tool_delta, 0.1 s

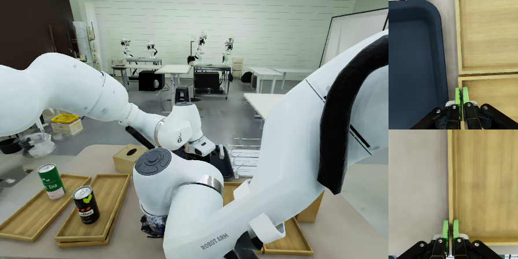R -69 534 339, 1 98 21, 100 0 -2, 6. L 42 534 587, 20 98 0, -2 0 -100, 6. Camera 558, 1 44 90, 100 -2 0

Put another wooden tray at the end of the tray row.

R500500500500500500496 L500500500500500500496
